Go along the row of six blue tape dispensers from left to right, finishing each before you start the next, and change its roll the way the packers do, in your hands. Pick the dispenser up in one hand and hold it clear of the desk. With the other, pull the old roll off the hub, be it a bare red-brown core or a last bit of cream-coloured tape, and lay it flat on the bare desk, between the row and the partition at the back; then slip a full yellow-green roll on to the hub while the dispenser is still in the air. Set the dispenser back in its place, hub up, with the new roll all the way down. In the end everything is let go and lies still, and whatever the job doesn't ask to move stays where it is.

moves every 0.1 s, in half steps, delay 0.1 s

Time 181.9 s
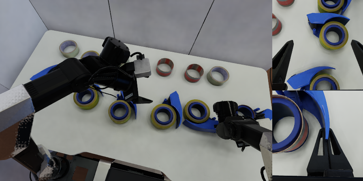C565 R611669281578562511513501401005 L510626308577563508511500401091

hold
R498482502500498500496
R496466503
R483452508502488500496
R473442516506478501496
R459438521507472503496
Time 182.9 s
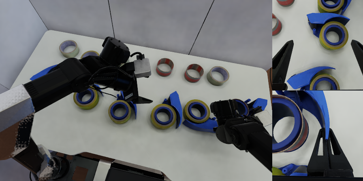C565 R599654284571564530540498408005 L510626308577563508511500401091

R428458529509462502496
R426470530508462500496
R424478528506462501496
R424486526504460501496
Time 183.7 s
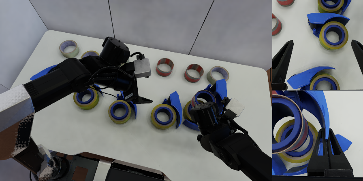C565 R572648295547563562580499440005 L510626308577563508511500401091

R424500526504462501496
R425500524502462502496 L504504499
R425498524502462502496 L510508498
R424494526503464504496 L529522500
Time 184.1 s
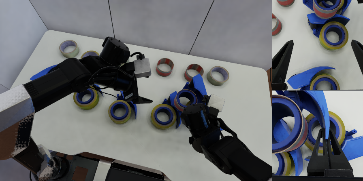C565 R558649299529563573593499464005 L510626308577563508511500401091

R428492525503466504496 L543534499
R451490520505478503496 L534532497500502502500
R463490518505482503496 L530532496
R464492516502482502496 L528526498
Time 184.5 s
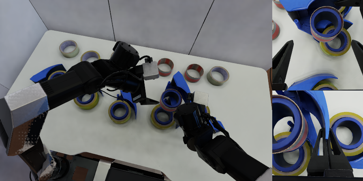C565 R547649302515563576598499482005 L516631309577563509510501401091

R464490516503484504496 L528528496
R468490515505486503496 L524530497
R482492510505492503496 L514518497
R488492509 L513512495
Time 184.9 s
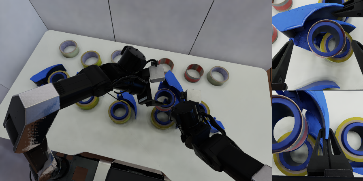C565 R542649304507563578600500491005 L521635309577563508510500401091

R491492506502496502496 L513510493
R489492506 L515512493
R491492506 L513512493
R491490508503496504496 L513514495
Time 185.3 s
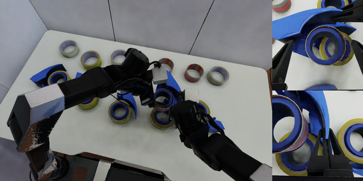C565 R541649304506563577600499493005 L523637309577563508510501401091

R489490508503496504496 L515512493
R493488508 L511510494
R497490507 L505506495
R499490506
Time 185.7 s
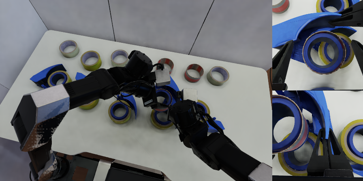C565 R540649305504563577600499495005 L525638308577563508510500401091

R499490504
R499490506
R499490506
R499492504
R500494502
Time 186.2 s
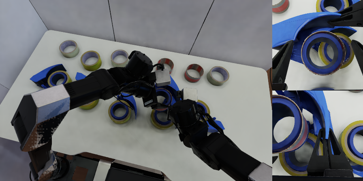C565 R540648305504563578600500495005 L525638308577563508510500401091

R500496502
hold
hold
hold
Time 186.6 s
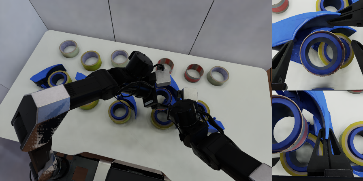C565 R539648305503562578600501495005 L525638308577563508510500401091

hold
L494504501500498500500
L486510503500496500500
L484518503
L488520502
L493530504
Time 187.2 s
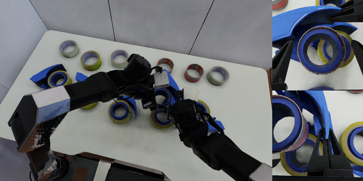C565 R539648305503562578600501495005 L524642307577563509511500401091

L495536505498498502500
L496532503
L498524502500500500500
L498516502
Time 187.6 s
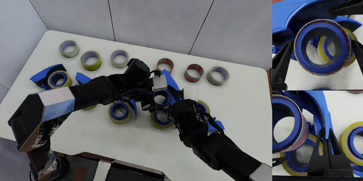C565 R539648305503562578600501495005 L523647307577563509512500401091

L496510503
L496504503
L496502503
L499500504
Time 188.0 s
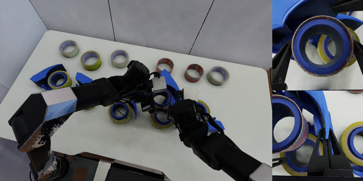C565 R539648305503562578600501495005 L523648307577564509512500401091

L499500504
L499500504500500500460
L498500502500500500460
L500500502500500500460
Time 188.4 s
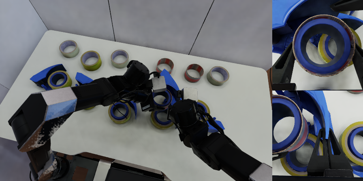C565 R539648305503562578600501495005 L523648308577564509512500401078

L500500500500500500460
L500500500500500500460
L500476498
L501454496
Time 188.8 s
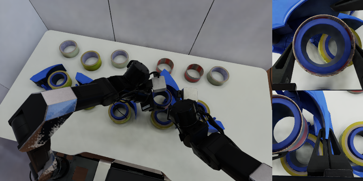C565 R539648305503562578600501495005 L523648308576564509512500401078

L504428499
L504418499
L501420506504498497490
L498428511502496500490
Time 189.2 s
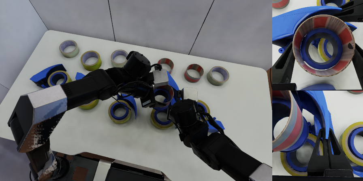C565 R539648305503562578600501495005 L523635308576564509512500401078

L480446531502490500490
L465462546500484502490
L451486559500478502490
L451492561502478500490
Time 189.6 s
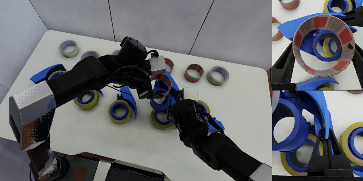C565 R539648305503562578600501495005 L517628315574565516520500402078

L453508561500478500490
L456516562502478500490
L464530563502478500490
L472538561500476500490
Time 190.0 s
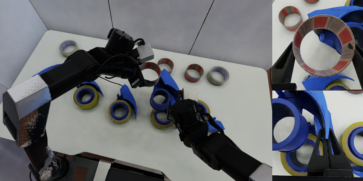C565 R539648305503562578600501495005 L509631327572564527534501406078

L482544561500476500490
L486550560500478500490
L492552559498478500490
L494552560498478500490
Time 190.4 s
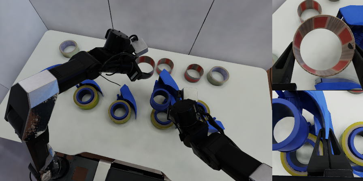C565 R539648305503562578600501495005 L507639339567564538549501413078

L500548561500478500490
L502546561500478502490
L504548558498478502490
L506546558500478500490
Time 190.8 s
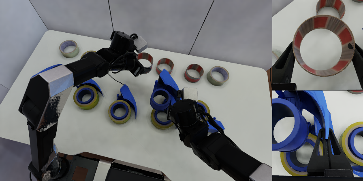C565 R539648305503562578600501495005 L507648351560565547561500421078

L504550556502478500490
L503554554502476498490
L505558544500476498490
L507562535500480500490
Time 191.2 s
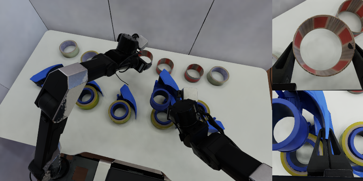C565 R539648305503562578600501495005 L507658361552564557574500432078

L506552521500486500490
L504544511500492500490
L503530504
L504522499
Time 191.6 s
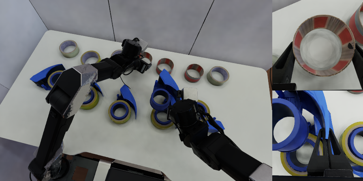C565 R539648305503562578600501495005 L508667365548563560578500437078

L504512497
L502506498
L502500498500498500516
L502498498500498500516
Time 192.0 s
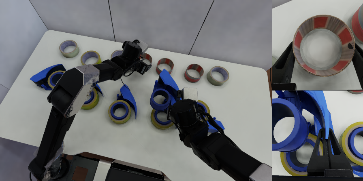C565 R539648305503562578600501495005 L508669365548564560578500438079

L504498497500500500514
L504498497
L504498497
L504498497
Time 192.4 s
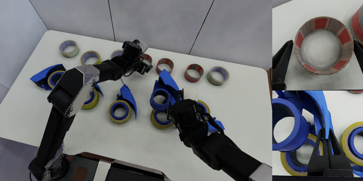C565 R539648305503562578600501495005 L508669365548564560578500438092

hold
L500476500
L498454500
L489436504504496497500
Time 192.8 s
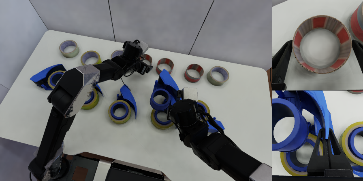C565 R539648305503562578600501495005 L507667364547565559578500438092

L477432509504494497500
L454458505498490500500
L436482505495488503500
L424496506495486505500
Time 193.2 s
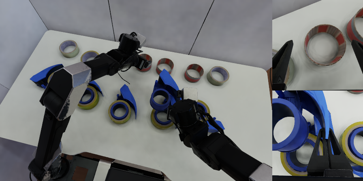C565 R539648305503562578600501495005 L502657365545565562581499441092

L423500504495486503500
L425498503494486501460
L425498501494488501460
L425500501496488503460
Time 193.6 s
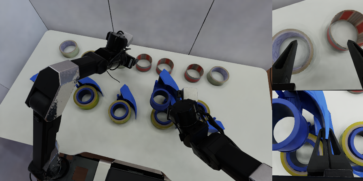C565 R539648305503562578600501495005 L488658365538568563586499449060

L423502502496486503470
L422504500495486503482
L422506500493488504494
L422504500495488503500
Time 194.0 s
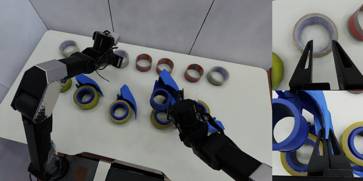C565 R539648305503562578600501495005 L474658365531571564590499457030

L426506499495488503500
L451504500496492501500
L459502500496494501500
L461504500496494501500
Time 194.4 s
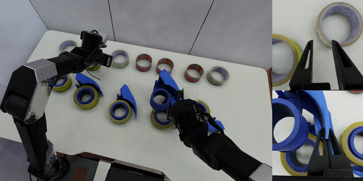C565 R539648305503562578600501495005 L464659365526573563593500462030

L459502500498492500500
L465502499498494500500
L479502498
L482500500
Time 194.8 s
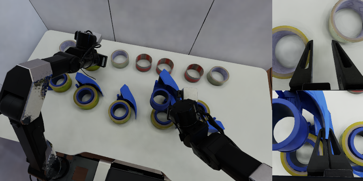C565 R539648305503562578600501495005 L458660365523574563594500466030

L482500500498498500500
L478500501
L480500502500496500500
L480500502
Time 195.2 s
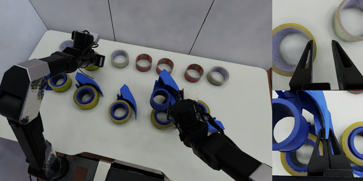C565 R539648305503562578600501495005 L455660365522575563594500467030

L482502500498496500500
L486500501
L492498500
L494498499
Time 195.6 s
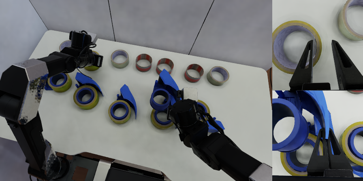C565 R539648305503562578600501495005 L453661365521575563595500468030

L496498501
L496498501
L496500501
L496500501
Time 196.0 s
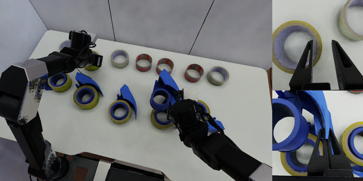C565 R539648305503562578600501495005 L453660365521575563595500469030

hold
hold
hold
L500508500
L498518502
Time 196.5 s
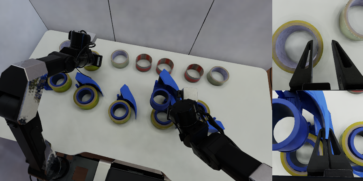C565 R539648305503562578600501495005 L453661365521575563595500469030

L498528500
L498532500
L498536498
L498534498
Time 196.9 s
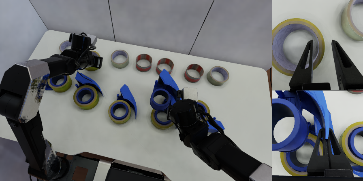C565 R539648305503562578600501495005 L452665365521574563595499469030

L500530498
L500528498
L502518498
L500514498
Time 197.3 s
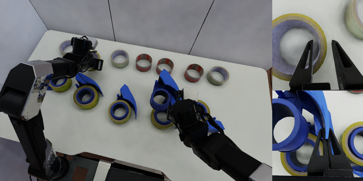C565 R539648305503562578600501495005 L452669365521575563595499469030

L500506500
L500506500
L500506500
L502506500
L502506498500502502470
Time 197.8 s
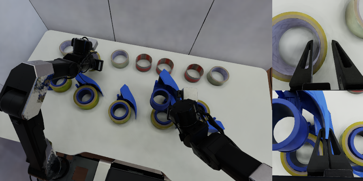C565 R539648305503562578600501495005 L452669365521575563595499469030

L502504500500502502470
L502504498498500500484
L500502498498500500489
L500504498498500500489
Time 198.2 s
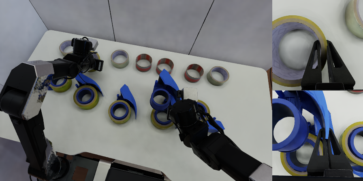C565 R539648305503562578600501495005 L452669365521574563595500468012

L500502500500500500489
L502484500
L502466500
L512450491502510500490
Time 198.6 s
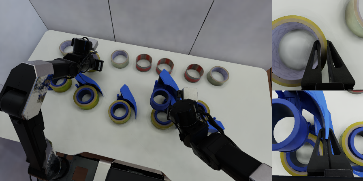C565 R539648305503562578600501495005 L452669364521576562595500468012

L526432486507520496490
L537434472509528494490
L545442460507532494490
L548452453505532497490
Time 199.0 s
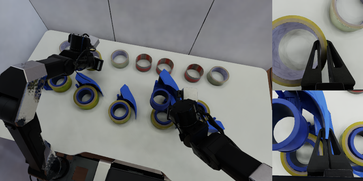C565 R539648305503562578600501495005 L458660359532575558588499453012

L549458451505532497490
L551460451505532495490
L551460449505532495490
L551458451507532494490
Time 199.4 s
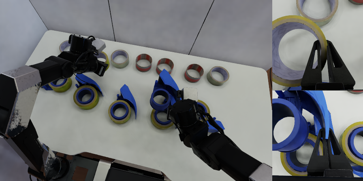C565 R539648305503562578600501495005 L467654349545574550576498434012

L551456453507532494490
L551458453507530494490
L551458451507532494490
L551458451507532494490
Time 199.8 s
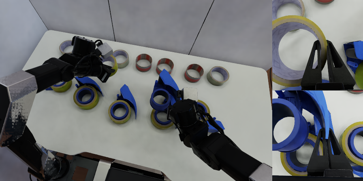C565 R539648305503562578600501495005 L476649339557572540559498420012

L551458451507532494490
L553458450507532494490
L551458451507532494490
L551462451505534495490
